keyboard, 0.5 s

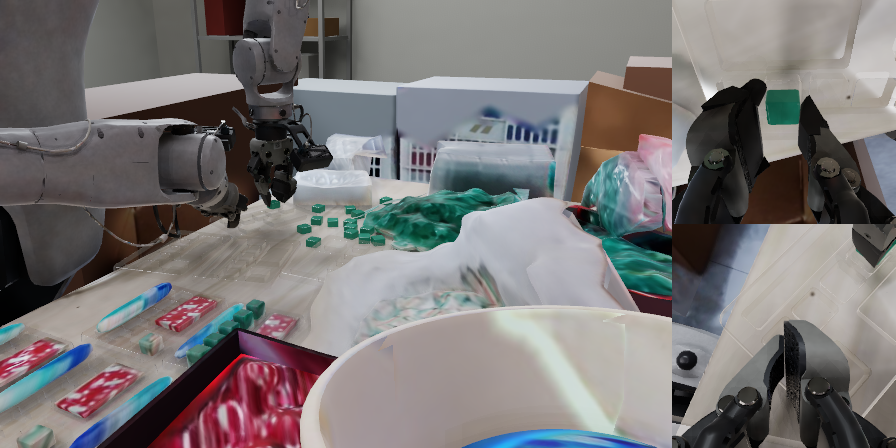R -188 322 943, 7 57 82, 100 0 -9, 0. L -119 317 1010, 0 100 0, -76 0 -65, 18. Camera 352, 0 34 94, 100 1 0

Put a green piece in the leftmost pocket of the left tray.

L> a1 f9 w2 x18
